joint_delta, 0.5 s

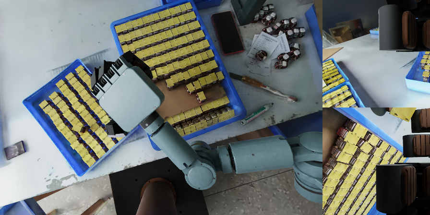R joints 126 -89 -3 75 -77 -62 -98, 425 -38 165, 44 -23 -87, -90 -9 -43, 20, tips -69 -78 102, -75 -114 113, -47 -111 104, -14 -82 62, 5 -92 53. L joints -94 -51 -125 79 -104 -132 -17, 362 422 170, 93 0 -37, 0 -100 -1, 147, tips -81 47 121, -118 210 87, -92 222 82, -12 82 61, 8 91 53. Camera 251 -91 594, 20 -6 -98, -28 -96 0

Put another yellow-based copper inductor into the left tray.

R593448414353373602774498t500500500i500500500m500500500r500500500l500500500 L500500500500500500500501m500500500l500500500
